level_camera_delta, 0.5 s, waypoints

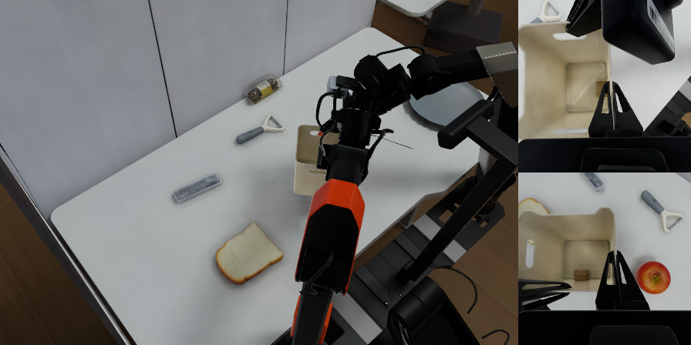R 150 790 744, -74 67 6, 12 4 99, 2. L 179 806 672, 7 74 67, 99 3 -14, 3. Camera 978, 0 79 62, 100 0 0

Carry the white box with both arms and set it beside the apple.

R520551506500500499498 L519551505499501501497
